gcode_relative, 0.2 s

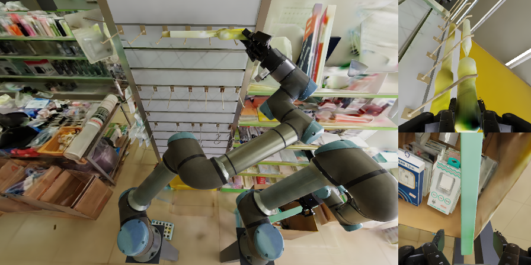R 221 -620 1027, -14 45 -88, -95 -30 0, 70. L 567 -149 1934, 52 74 44, -65 0 76, 31. Camera -85 6 2110, 67 1 -74, 3 -100 0

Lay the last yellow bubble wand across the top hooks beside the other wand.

T1 G91 G1 X0.0 Y0.0 Z0.0 A0.0 B0.0 C0.0 S70.3
T2 G91 G1 X-0.3 Y-0.2 Z0.9 A0.0 B0.0 C0.0 S0.0
